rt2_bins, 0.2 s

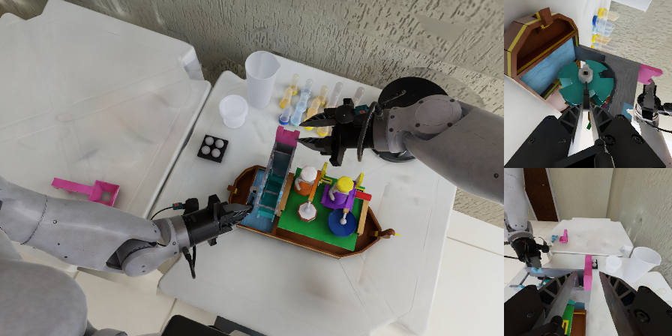R 465 32 262, -3 87 -49, 100 5 2, 34. L 302 91 133, 65 -69 -32, 46 3 89, 8. Camera 100 12 897, 37 13 -92, 34 -94 0

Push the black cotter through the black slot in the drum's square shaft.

0 128 138 122 128 128 128 149 128 128 128 128 128 129 255
